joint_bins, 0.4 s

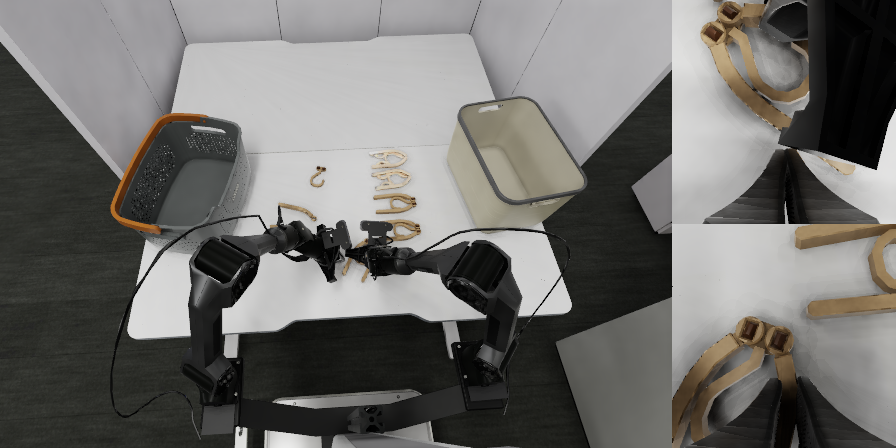R joints 48 113 -53 -54 31 105, 308 -91 27, 47 -6 -88, -15 -99 -1, 10. L joints -33 116 -60 -56 28 96, 294 8 32, 6 -51 -86, -99 -12 0, 0. Camera -117 46 993, 48 -3 -88, -6 -100 0

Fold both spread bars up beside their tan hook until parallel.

128 128 128 128 128 128 0 131 121 130 136 132 122 0
